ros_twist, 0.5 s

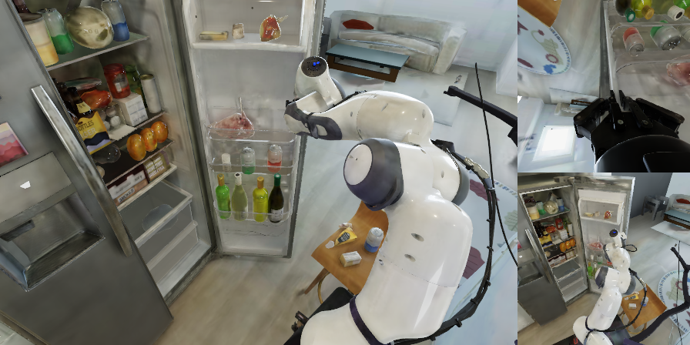R 638 -552 1214, 42 -48 -77, 75 66 0, 16. Camera 33 238 1756, 55 -51 -66, -68 -74 0

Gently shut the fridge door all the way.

twist: {linear: {x: -0.058, y: 0.116, z: 0.001}, angular: {x: 0.00, y: 0.00, z: -0.30}}
gripper: {position: 0.000}
